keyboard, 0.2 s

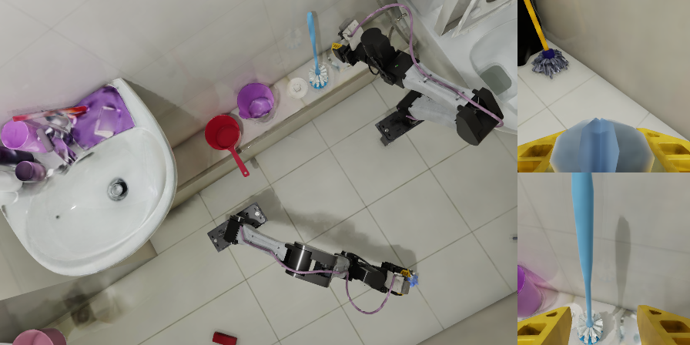R 64 1242 526, -63 49 60, 69 0 73, 43. L 276 1459 -250, 90 37 -25, -25 -4 -97, 38. Camera 1665, -16 98 9, 99 16 0

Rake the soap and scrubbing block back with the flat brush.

L> d2 f8 s12 i1 e1 l2 x38
